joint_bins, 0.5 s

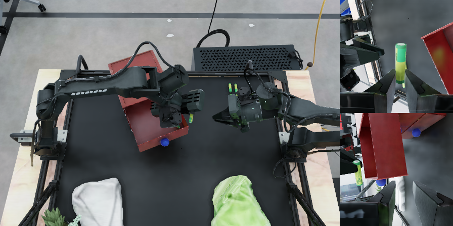R joints -19 50 30 -6 -18 81, 55 -153 211, 1 91 -42, 1 -42 -91, 19. L joints 9 114 113 -50 7 106, 61 -62 252, -2 -64 -77, 16 76 -63, 9. Camera -309 -5 1037, 42 1 -91, 1 -100 -1

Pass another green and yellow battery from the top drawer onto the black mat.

137 130 121 164 134 139 74 128 128 125 138 125 116 0
